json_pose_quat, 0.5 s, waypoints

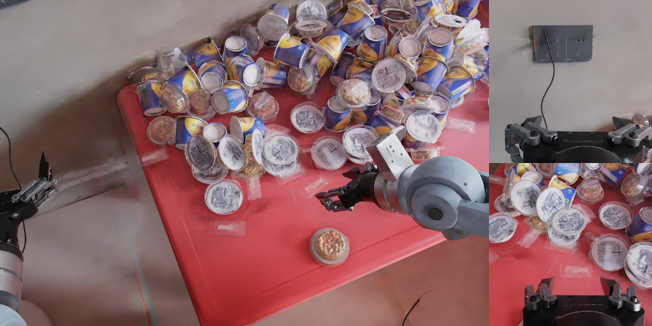R 407 -283 66, 51 17 -84, 32 -95 0, 70. L 549 224 243, 96 -11 -24, -12 -99 -3, 104. Camera 102 -2 887, 44 -15 -89, -33 -94 0
{"right": {"position": [0.407, -0.283, 0.066], "rotation": [0.045, -0.947, -0.158, -0.276], "gripper": 0.070}, "left": {"position": [0.549, 0.224, 0.243], "rotation": [0.028, 0.784, -0.057, 0.617], "gripper": 0.104}}

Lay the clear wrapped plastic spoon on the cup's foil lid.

{"right": {"position": [0.436, -0.272, 0.010], "rotation": [0.043, -0.948, -0.158, -0.272], "gripper": 0.069}}
